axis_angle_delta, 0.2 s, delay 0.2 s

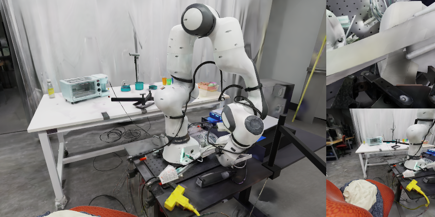R -153 -218 35, 53 -32 -78, -47 -88 5, 88. Camera -695 453 592, 82 -44 -36, -48 -88 0

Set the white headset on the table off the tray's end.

position: -0.2 -0.3 -0.7; rotation: 0.63 0.58 0.52 0.7; gripper: 8.8
